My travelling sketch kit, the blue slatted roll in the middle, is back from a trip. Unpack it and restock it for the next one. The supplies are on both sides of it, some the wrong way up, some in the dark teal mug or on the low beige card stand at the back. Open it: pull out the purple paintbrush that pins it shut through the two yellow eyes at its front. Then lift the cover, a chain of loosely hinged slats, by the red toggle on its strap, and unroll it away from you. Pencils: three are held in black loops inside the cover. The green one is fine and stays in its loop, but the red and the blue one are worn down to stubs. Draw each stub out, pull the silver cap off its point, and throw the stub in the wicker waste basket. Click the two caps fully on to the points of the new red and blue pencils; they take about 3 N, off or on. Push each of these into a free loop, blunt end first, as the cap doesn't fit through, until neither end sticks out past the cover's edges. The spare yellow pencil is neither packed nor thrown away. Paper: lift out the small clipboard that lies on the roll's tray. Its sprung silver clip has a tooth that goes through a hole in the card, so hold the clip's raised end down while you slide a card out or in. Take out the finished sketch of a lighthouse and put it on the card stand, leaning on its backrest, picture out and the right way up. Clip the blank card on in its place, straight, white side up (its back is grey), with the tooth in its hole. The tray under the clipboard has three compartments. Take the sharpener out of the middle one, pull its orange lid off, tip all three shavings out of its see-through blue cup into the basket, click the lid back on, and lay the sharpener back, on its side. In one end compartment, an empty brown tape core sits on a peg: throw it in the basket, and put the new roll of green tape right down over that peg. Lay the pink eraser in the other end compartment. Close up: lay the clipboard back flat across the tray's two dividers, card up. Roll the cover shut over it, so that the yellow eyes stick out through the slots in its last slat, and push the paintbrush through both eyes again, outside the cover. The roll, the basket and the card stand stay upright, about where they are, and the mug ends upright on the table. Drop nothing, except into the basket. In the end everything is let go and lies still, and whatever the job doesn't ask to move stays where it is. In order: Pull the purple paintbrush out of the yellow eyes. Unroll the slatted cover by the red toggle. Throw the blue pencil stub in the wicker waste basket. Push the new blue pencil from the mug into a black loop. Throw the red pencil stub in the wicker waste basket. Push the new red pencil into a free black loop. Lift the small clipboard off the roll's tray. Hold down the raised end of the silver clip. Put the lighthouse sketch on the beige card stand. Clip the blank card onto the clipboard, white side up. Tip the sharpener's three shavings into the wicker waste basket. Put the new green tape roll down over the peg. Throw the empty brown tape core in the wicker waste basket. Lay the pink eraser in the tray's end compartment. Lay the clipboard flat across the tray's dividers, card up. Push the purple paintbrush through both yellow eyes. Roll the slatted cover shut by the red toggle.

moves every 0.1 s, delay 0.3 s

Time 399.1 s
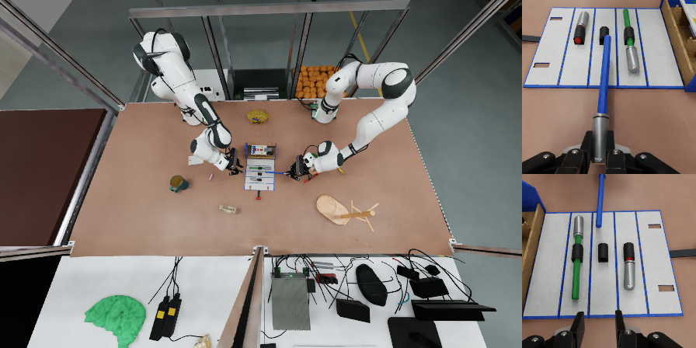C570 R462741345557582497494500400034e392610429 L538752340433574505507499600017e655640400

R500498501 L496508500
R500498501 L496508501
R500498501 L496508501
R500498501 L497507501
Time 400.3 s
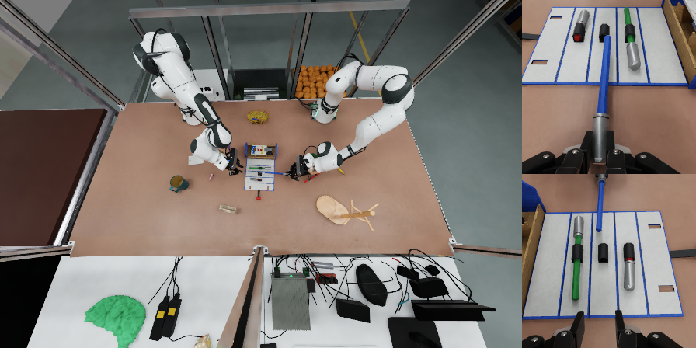C570 R462741345557582497494500400034e392610429 L538755341431572504506500600017e657644398

hold
hold
hold
hold
R499500502
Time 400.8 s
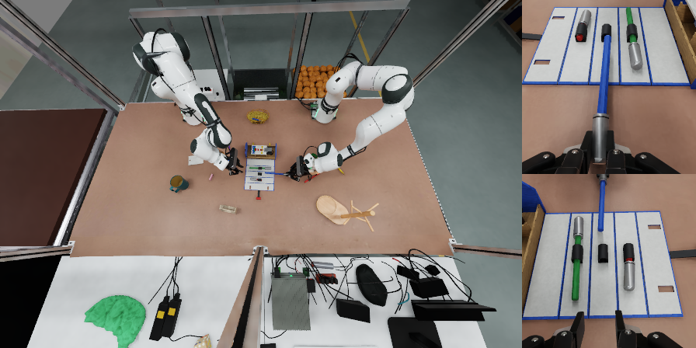C570 R462741345557582497494500400034e392610429 L538755340431572504506500600017e656644398

R499500502 L498502500500499496490
R499500502 L495504500500498494490
R499500502 L496505500500497493490
R499500502 L495505499499497493490
L496504498499497494490
L499503498499498495490
L499503498499498497490
L498503498
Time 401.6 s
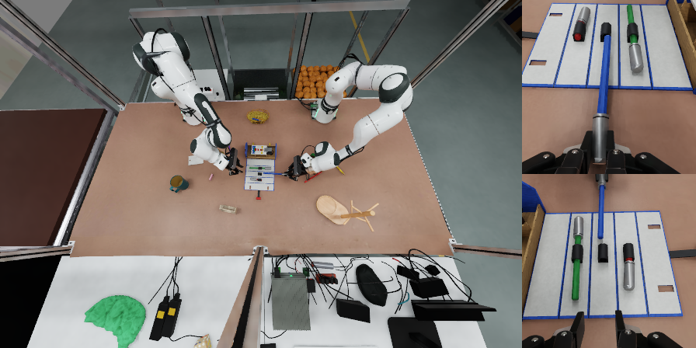C570 R462741345557582497494500400034e392610429 L534756341434575503504500600017e652642397

L499504498
L500504498
L502503498
L502503498
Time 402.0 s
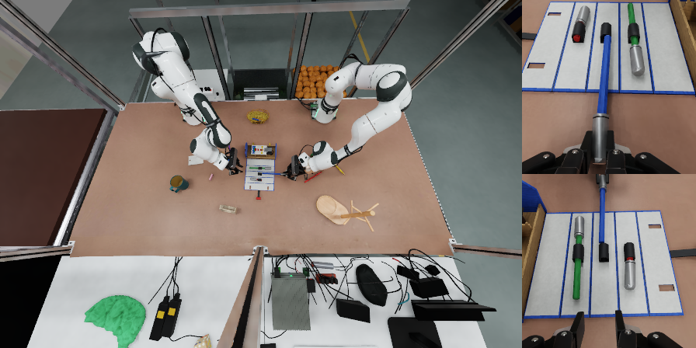C570 R462740345557582497494500400034e392609429 L533756341435576503504500600017e649640397

L502502498
L502502499
L502501500
hold
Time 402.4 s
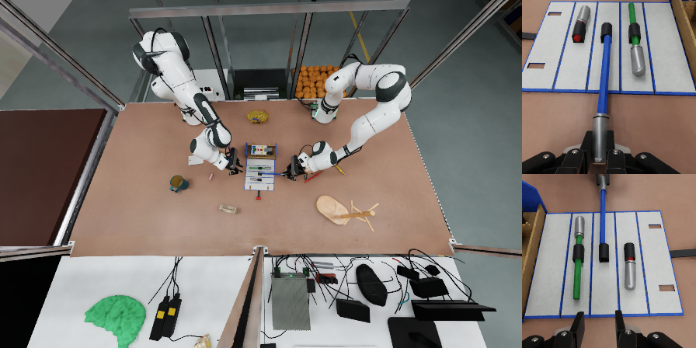C570 R462740345557582497494500400034e392609429 L533756341435576502503500600017e649640396

hold
hold
hold
L500501502
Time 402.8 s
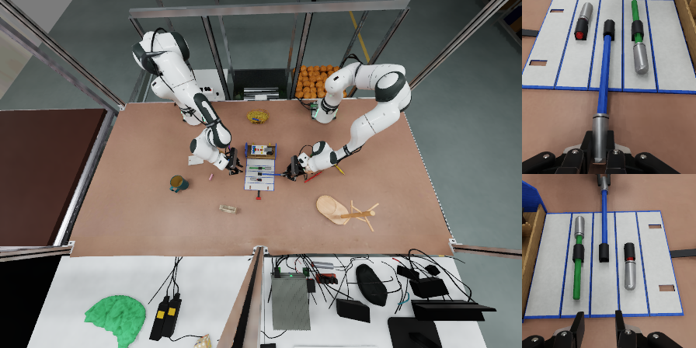C570 R462740345557582497494500400034e392609429 L533756340436577501503501600017e648640396

L500501502
L500501502
L500500502
hold
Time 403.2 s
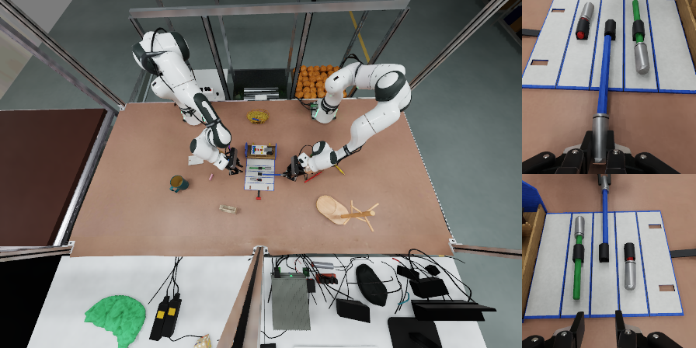C570 R462740345557582497494500400034e392609429 L533756340436577501502501600017e648639397

hold
hold
hold
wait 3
L499499500
